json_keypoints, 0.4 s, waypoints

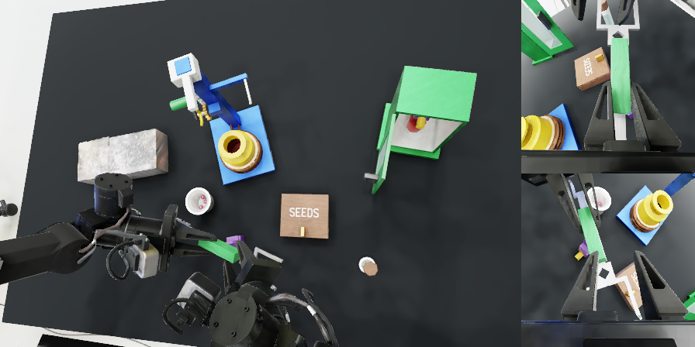R 264 -21 167, 60 52 -60, 79 -52 34, 36. L 279 42 117, -10 -93 -35, -90 24 -37, 18. Camera 302 -190 703, 17 24 -96, 5 -97 -23
{"right": {"points": [192.0, -83.4, 239.4, 242.3, -6.2, 157.6, 286.2, -35.0, 176.4]}, "left": {"points": [290.8, 153.5, 159.3, 261.6, 46.1, 110.5, 295.6, 37.2, 124.4]}}

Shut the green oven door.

{"right": {"points": [197.0, -77.6, 241.4, 274.9, -20.2, 164.8, 303.7, -67.5, 180.2]}, "left": {"points": [324.8, 247.7, 155.2, 325.5, 140.7, 99.8, 345.1, 140.7, 103.8]}}
